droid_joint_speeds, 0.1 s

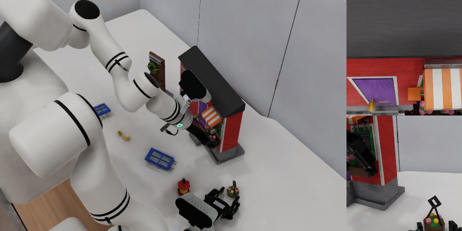R joints 12 113 -156 -18 -127 61 191, 376 -244 22, 91 28 -30, 29 -96 -1, 43. L joints -91 -124 -26 -49 -38 59 89, 421 -99 100, 57 -11 -82, -19 -98 0, 50. Camera -104 -627 989, 41 54 -73, 80 -60 0

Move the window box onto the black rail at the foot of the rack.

[0.00, 0.00, 0.00, 0.00, 0.00, 0.00, 0.00, 0.29, -0.18, 0.07, -0.29, 0.26, -0.53, 0.02, 0.60, 0.25]
